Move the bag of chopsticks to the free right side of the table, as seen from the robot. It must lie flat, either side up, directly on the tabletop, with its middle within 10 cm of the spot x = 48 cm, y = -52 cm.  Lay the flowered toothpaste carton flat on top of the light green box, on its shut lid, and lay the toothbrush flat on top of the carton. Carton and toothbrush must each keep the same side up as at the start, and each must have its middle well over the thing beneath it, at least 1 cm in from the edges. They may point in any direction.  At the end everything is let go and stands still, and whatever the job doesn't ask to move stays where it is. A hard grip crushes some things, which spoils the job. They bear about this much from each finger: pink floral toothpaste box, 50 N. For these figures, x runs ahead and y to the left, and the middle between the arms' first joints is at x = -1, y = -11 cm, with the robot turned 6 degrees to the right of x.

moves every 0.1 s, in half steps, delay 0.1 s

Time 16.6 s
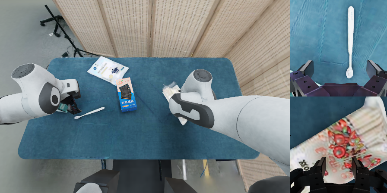C568 R561684312501600501487501401042e563543225 L409667302503600499537498407085e426529215

R605512439 L550592469
R603512440 L525588486
R601512440 L511584496
R601510440 L503572503
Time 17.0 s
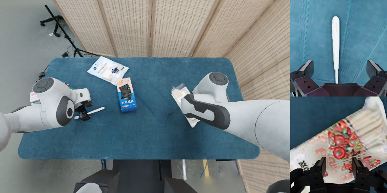C568 R576684308502600501487501401042e568542223 L417677296502600501538500407085e427530218

R599510441 L502562506
R600510443 L501554508
R598510444 L500550511
R593510446 L498538512
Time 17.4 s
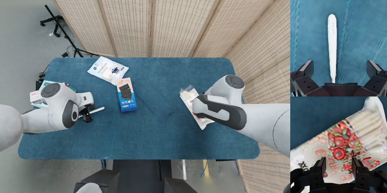C568 R589684305502600501487501401042e572542222 L418684295502600500538500407085e426533224

R587510448 L499530513
R558486456 L499522513
R531460464 L499516513
R509412473498500505517 L499514513
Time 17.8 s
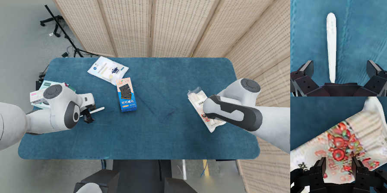C568 R603684301502600500487501401042e577542220 L417687295502600500538499407085e425535226

R495366476498500505517 L501514513
R489336477498498505533 L502514510
R485324478500498504520 L501514508
R485348478500498504525 L500510504
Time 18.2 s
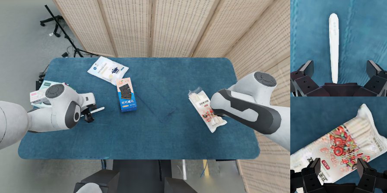C568 R606669300502600500486500401066e574536212 L418688297500600500537500407085e425535227

R484378476500498506512 L498504501
R485430478499498507509
R486468480497498508500 L499494498
R486494482497498508500 L499494498
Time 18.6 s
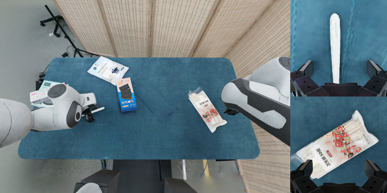C568 R605651300503600501486502401084e569530202 L417690297500600500537500407085e425537229

R485502484497498508500 L499494498
R486502486497498508500 L501494497
R486502486497498508500 L501494497
R490500487499498507500 L501494497
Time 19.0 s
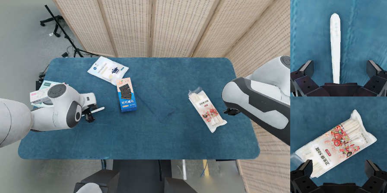C568 R604651299502600500486500401084e569530201 L417690297500600500537500407085e425537229

R494500491 L501494497
R499498492 L501494497
R500498494 L501494497
R499496496 L501494497
